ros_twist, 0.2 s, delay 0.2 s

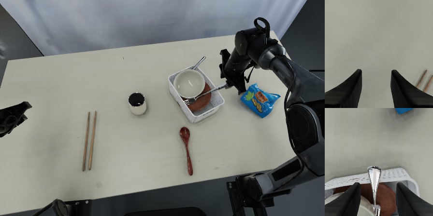R 357 -290 159, 14 -7 -99, -98 -14 -13, 37. L 288 410 184, 48 10 -87, 49 -86 17, 30. Camera -8 -2 718, 46 -6 -89, -14 -99 0

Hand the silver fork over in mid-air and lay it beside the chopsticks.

right_twist: {linear: {x: 0.002, y: -0.002, z: -0.017}, angular: {x: -0.02, y: 0.01, z: -0.02}}
right_gripper: {position: 0.037}
left_twist: {linear: {x: 0.000, y: 0.000, z: 0.000}, angular: {x: 0.00, y: 0.00, z: 0.00}}
left_gripper: {position: 0.030}
